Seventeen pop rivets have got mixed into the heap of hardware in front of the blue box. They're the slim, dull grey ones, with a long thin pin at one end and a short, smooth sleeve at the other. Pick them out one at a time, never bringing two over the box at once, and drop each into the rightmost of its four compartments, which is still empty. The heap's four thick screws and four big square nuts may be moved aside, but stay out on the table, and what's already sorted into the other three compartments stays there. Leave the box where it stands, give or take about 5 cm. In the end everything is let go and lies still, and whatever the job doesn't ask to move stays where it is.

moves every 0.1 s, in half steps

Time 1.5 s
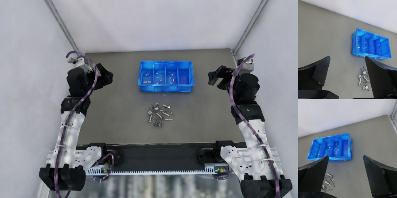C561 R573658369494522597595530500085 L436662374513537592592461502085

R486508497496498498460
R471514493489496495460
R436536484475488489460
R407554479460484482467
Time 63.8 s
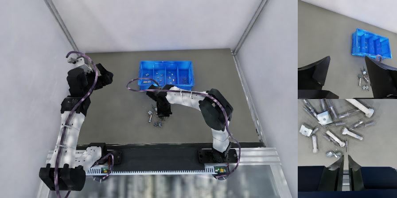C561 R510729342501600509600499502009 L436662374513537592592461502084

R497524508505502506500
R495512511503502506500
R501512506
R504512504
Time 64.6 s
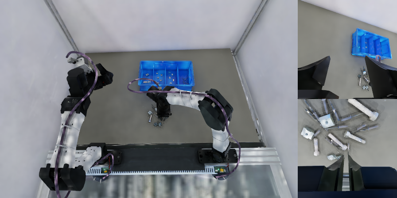C561 R509730343498599510600502501009 L436662374513537592592461502084

R504506502
R502502502
hold
hold
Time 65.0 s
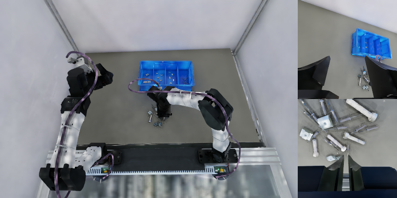C561 R509731343498599510600502501009 L436662374513537592592461502084

hold
R502510498498498496500
R506518495497498494500
R505522493495498494500
R507528493495500492500
R507530493493500491500
R507530493493500491500
R508522495495500492500
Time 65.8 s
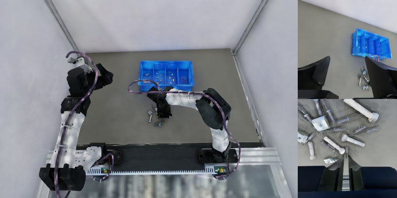C561 R510734342500600508600500501009 L436662374513537592592461502084

R504514498
R504510498
R504510498
R504510498
R504508498
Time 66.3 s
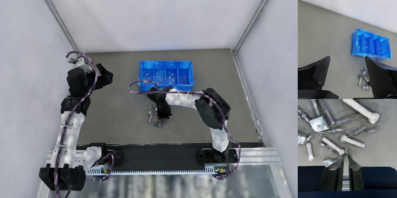C561 R510735342501600507600499501009 L436662374513537592592461502084

R502506500
hold
hold
hold
R500502502500500500491
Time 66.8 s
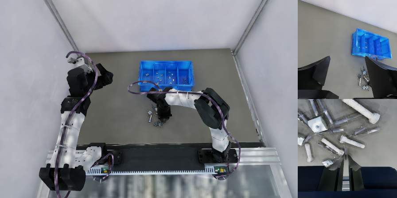C561 R511735342502600507600498501007 L436662374513537592592461502084

R500500502500500500491
R498502502500500500495
hold
hold
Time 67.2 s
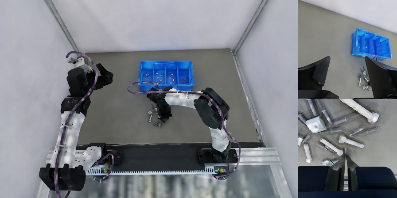C561 R511735342503600506600497501004 L436662374513537592592461502084

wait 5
R498490500504500502497
R498480500
R498452502512500503497
R498424502518500502497
R498400502522500504497
R496382500525500506497
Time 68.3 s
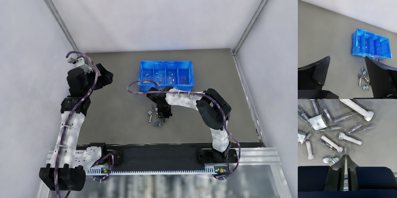C561 R511731342503599511600497501004 L436662374513537592592461502084

R494392501523500506497
R502414498516500502497
R506444495510500501497
R507460493508500499497
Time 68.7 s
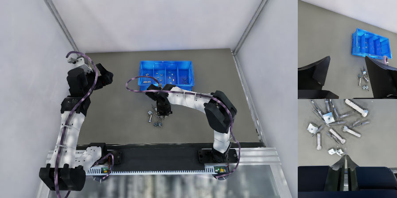C561 R510722343502599517600498501004 L436662374513537592592461502084

R505464493506500501497
R501464494508500503497
R499464494506500503497
R499464494506500503497
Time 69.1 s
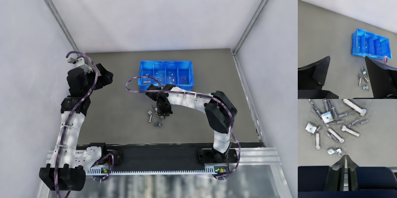C561 R510722343503598517600497501004 L436662374513537592592461502084

R500466496506500503497
R500474500504500504497
R498486502
hold
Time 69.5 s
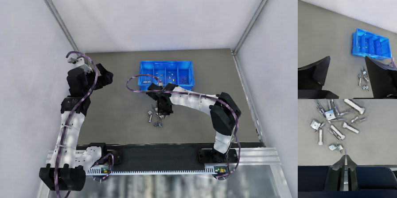C561 R510717342501598520600499501004 L436662374513537592592461502084

R500504500
R500506500
R500506500
R500506500
R500506500
R500506500
R500506500
R500506500
R500506500
R500506500
R500504500
R500504500
hold
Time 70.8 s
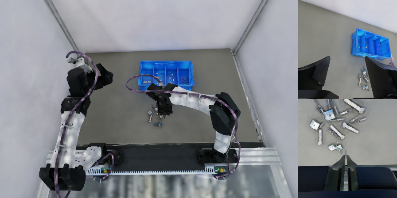C561 R511718342501598520600499501004 L436662374513537592592461502084

hold
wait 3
R511490511
R522482522502498500497
R550462553506494501497
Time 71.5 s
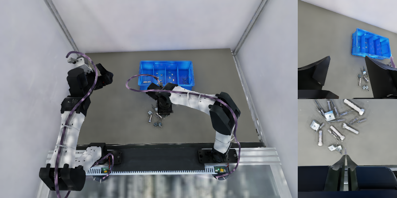C561 R511717344501598520600498501004 L436662374513537592592461502084

R573442581512488501497
R591424605516482502497
R596410617521478504497
R595412623523472506497
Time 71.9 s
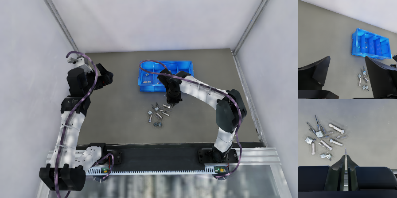C561 R524710360501597525600498503004 L436662374513537592592461502084

R593422625521470504497
R588440630519466504497
R578454635519466504497
R565482642516464502497
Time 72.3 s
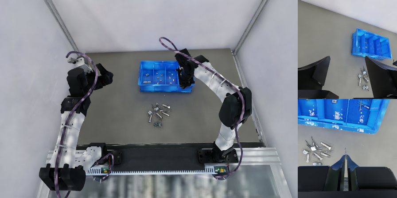C561 R539699381497594535599499512004 L436662374513537592592461502084

R553504647514464503497
R537532649517464504497
R525548650521466508497
R510574614519472508497
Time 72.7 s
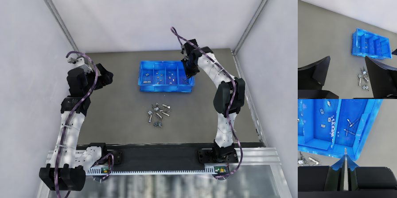C561 R548706401493593537597498523004 L436662374513537592592461502084

R496592583519478510497
R487576552517484508497
R485562532515488509497
R487534527513492507497
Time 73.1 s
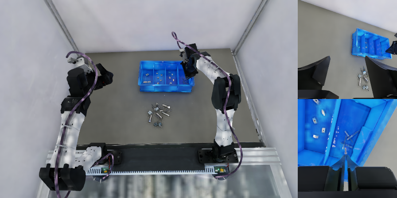C561 R549717407490592539596498528004 L436662374513537592592461502084

R488516523511494507497
R492506519509494507497
R493506513507496505497
R493508509505496506497
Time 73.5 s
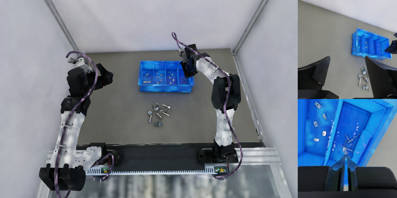C561 R548718409489590541596498529004 L436662374513537592592461502084

R495508509505496506497
R496508504502496504497
R498508502
hold
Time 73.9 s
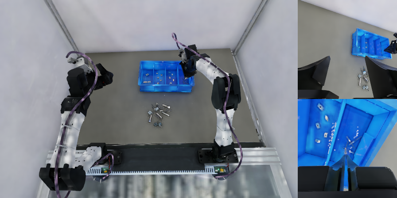C561 R547719410486590542595500531004 L436662374513537592592461502084

hold
hold
R502502498
R502502498
hold
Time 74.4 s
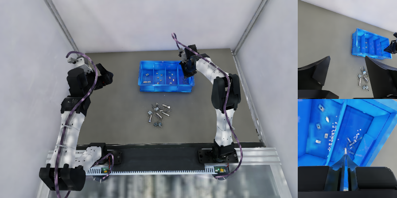C561 R547719410486589543595500532004 L436662374513537592592461502084

hold
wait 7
R502500498500502500514
R502498500500502500508
R500498500502500500506
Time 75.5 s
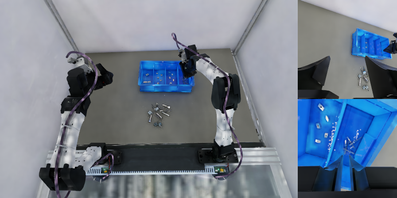C561 R547720410486589542595500532013 L436662374513537592592461502084

hold
hold
hold
hold
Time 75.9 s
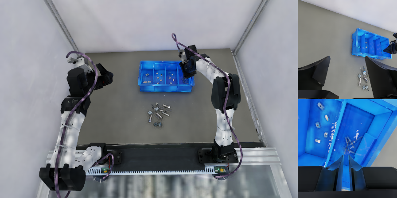C561 R547720409486590542595500532011 L436662374513537592592461502084

R498478502
R498460502
R491426491498484500500
R484394482496466498500
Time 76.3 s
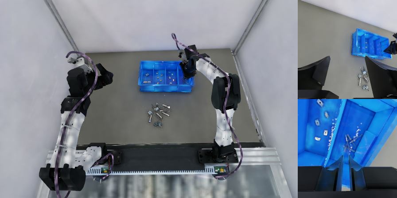C561 R547720408486591540595500532011 L436662374513537592592461502084

R468392459494446497500
R457418432487430493500
R447462397481420488500
R436476384479412488500
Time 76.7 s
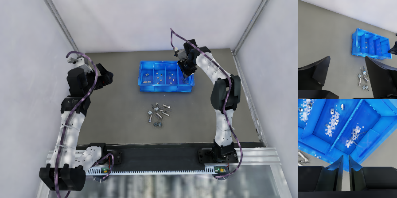C561 R543710402480593530582499557011 L436662374513537592592461502084

R430476387485408489500
R436480386487408489500
R444492385489410487500
R446500387491410487500
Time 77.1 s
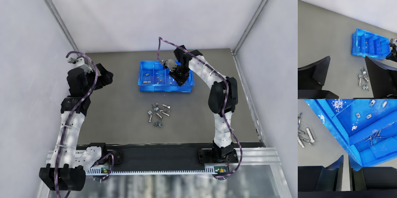C561 R535710389477596515556500583011 L436662374513537592592461502084

R446508389493412487500
R447510393495412486500
R449516399497412486500
R454520404498412484500
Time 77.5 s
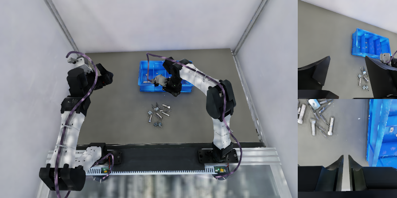C561 R526716372482598500513503599011 L436662374513537592592461502084

R461528412502414482500
R463534417506416483500
R469532435509432489500
R473526451509448493500
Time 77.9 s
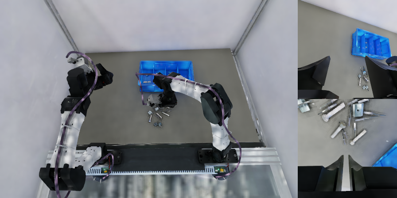C561 R521725357493599492476506597011 L436662374513537592592461502084

R480506480510468499500
R485490495508482503500
R490482503506490503500
R494480499504494504500
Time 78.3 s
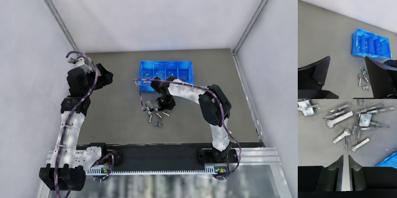C561 R519727356494600494468504595011 L436662374513537592592461502084

R496480496504494502500
R497480494502494502500
R497482494
R497488494
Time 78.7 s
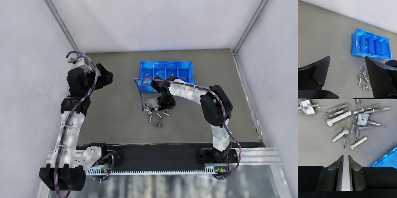C561 R519725357492600496466501594011 L436662374513537592592461502084

R499496494
R501500494
R504502496
R504502496
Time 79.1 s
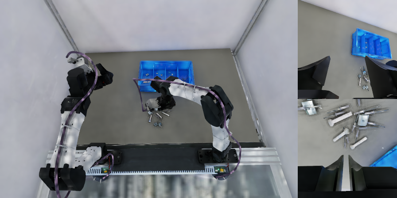C561 R519724356493600496465501594011 L436662374513537592592461502084

hold
hold
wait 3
R498512502502500502500
R496524502504498504500
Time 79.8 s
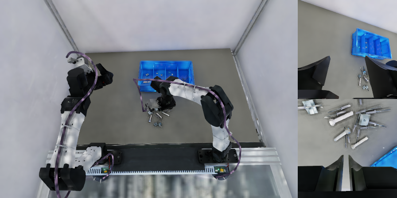C561 R519725356493600496465502594011 L436662374513537592592461502084

R496536502507496505500
R495542507507496507500
R489530511509496507500
R486518516509498507500
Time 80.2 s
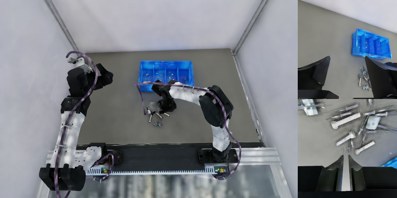C561 R521730354494600495464502593011 L436662374513537592592461502084

R486510516507498507500
R489508511505498506500
R493508507
R494508505
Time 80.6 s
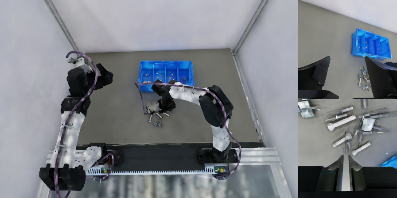C561 R519730356492600497463499593011 L436662374513537592592461502084

R496508504
R496508504
R496506504
R496504502
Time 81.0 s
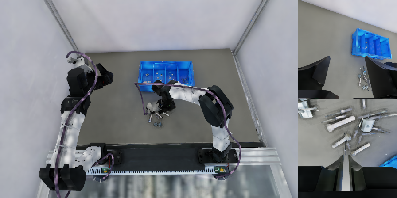C561 R519731356491600498463499593011 L436662374513537592592461502084

R498504502
hold
hold
hold
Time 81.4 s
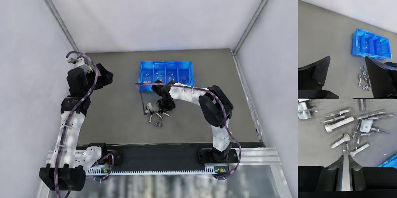C561 R519731357490600499463498593011 L436662374513537592592461502084

hold
R504510496498500496500
R505520493495500494500
R507524493493500495500
R507528491493500493500
R507528491493500493500
R505524493493500495500
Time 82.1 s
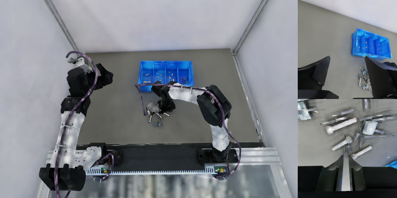C561 R519733356492600497463500593011 L436662374513537592592461502084

R506518495495500494500
R504514496
R504512498
R504510498
R504510498
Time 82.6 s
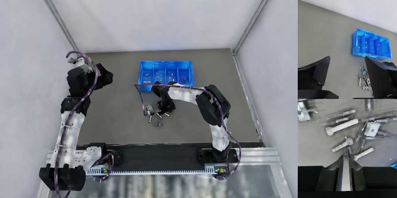C561 R519734356493600496463501593011 L436662374513537592592461502084

R502508498
R502504498
hold
hold
R500504500500502500489
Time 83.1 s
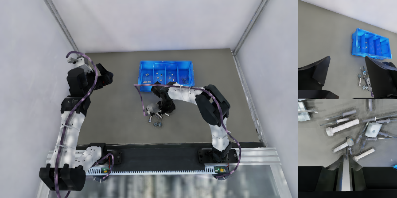C561 R519735356494600495462502593008 L436662374513537592592461502084

R500504500500502500489
R502504498500502498494
R502504498
R502502498
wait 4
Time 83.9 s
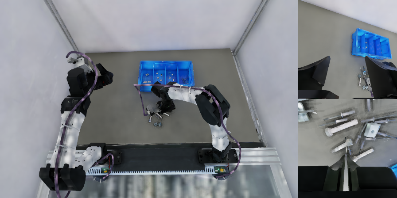C561 R519735356493600496463501593005 L436662374513537592592461502084

hold
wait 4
R502492498498500502496
R502482498
R502454498495500509496
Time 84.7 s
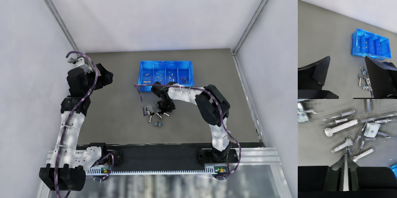C561 R519735356494600496463502593005 L436662374513537592592461502084

R502424498493500515496
R500402500492498519496
R493382509497498526496
R493386515503498526496
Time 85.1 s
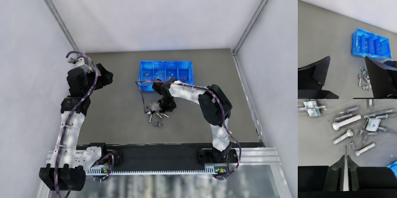C561 R520728354490599490464506593005 L436662374513537592592461502084

R495402509502498522496
R496430504502496516496
R496448504503496514496
R495454507505496514496
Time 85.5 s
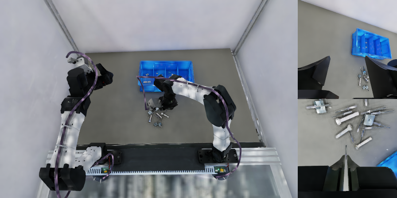C561 R520723354487599489464506593005 L436662374513537592592461502084

R493456511507498513496
R495456511507498513496
R495456511507498511496
R495458511507498511496
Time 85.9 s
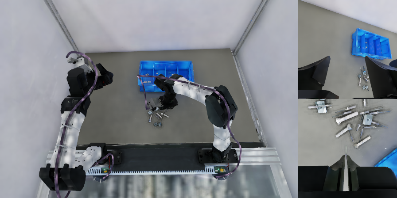C561 R520721354485598490463504593005 L436662374513537592592461502084

R495468509505498508496
R495484507
hold
R500506500
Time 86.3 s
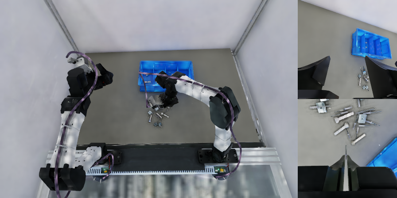C561 R519717356482598492462501593005 L436662374513537592592461502084

R502508500
R500508500
R500508500
R500508500
R500508500
R500508500
R500508500
R500506500
R500506500
hold
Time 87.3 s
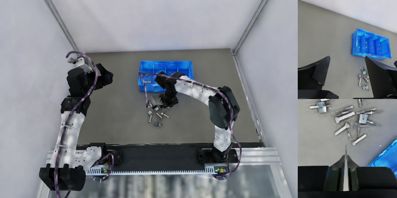C561 R519718355482598491462502593005 L436662374513537592592461502084

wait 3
R509492509500508502496
R518486516500516504496
R534472533499534506496
R543460544499552510496
